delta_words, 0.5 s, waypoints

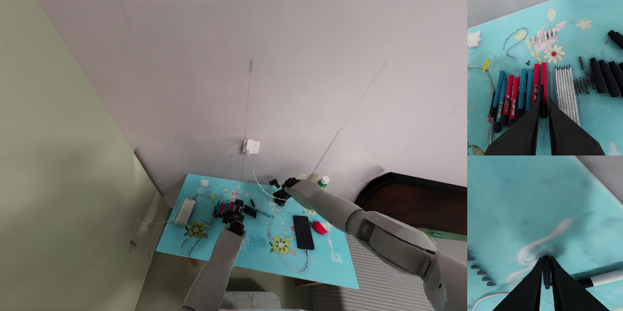R 269 931 444, -19 98 8, 84 12 52, 12. L -2 924 365, -9 74 67, 94 28 -18, 13. Base. Camera 944, 1 76 65, 100 -1 0

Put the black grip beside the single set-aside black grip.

R left 3 up 5 away 6 tipleft 1 open 1 L left 1 away 1 tipaway 0 close 13 B500500499
